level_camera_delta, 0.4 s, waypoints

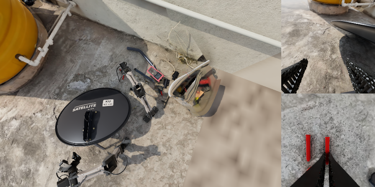R -187 1287 500, -21 90 39, 86 -2 51, 9. L -583 1004 -364, -59 55 59, 69 -4 72, 94. Camera 1301, 0 99 17, 100 0 0

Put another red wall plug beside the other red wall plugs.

R492499499499496502517 L500500500500500500500
